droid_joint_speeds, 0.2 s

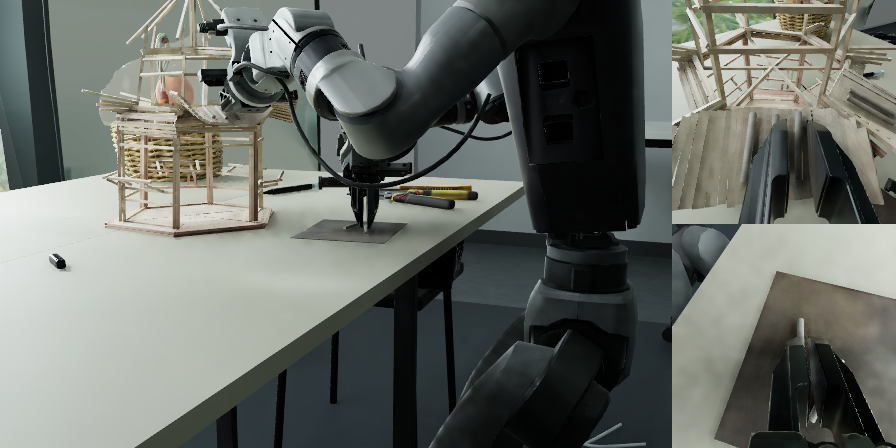R joints -43 -37 47 15 13 0 73, 227 -16 15, -28 70 -65, 93 38 1, 3. L joints -43 38 -16 -13 -49 50 -8, 386 35 162, 70 -64 -31, -68 -74 0, 11. Camera -128 922 199, 38 -91 -18, -92 -39 0

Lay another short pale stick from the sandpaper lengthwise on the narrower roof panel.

[-0.01, -0.15, -0.09, -0.28, 0.12, 0.23, 0.04, 1.00, 0.03, 0.05, 0.07, -0.10, -0.07, 0.07, 0.03, 0.78]
